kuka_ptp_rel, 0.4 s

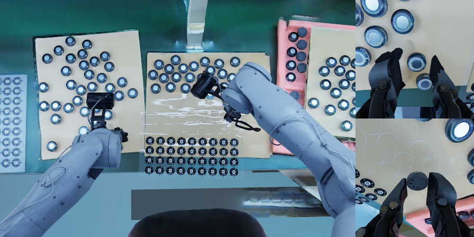R joints -23 -67 9 -63 -30 -11 74, 467 -147 39, 1 0 -100, 82 -58 0, 27. L joints 62 -58 -43 -94 48 41 -61, 410 191 27, 34 0 -94, 0 -100 0, 35. Camera 192 12 1292, 20 0 -98, -1 -100 0

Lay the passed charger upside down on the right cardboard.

R: PTP_REL {A1 1.65, A2 -0.30, A3 -3.96, A4 1.06, A5 2.53, A6 0.54, A7 -2.25}
R: GRIP(16.9)
L: PTP_REL {A1 1.73, A2 -1.65, A3 -2.15, A4 0.97, A5 2.42, A6 -1.66, A7 -0.40}
L: GRIP(32.3)
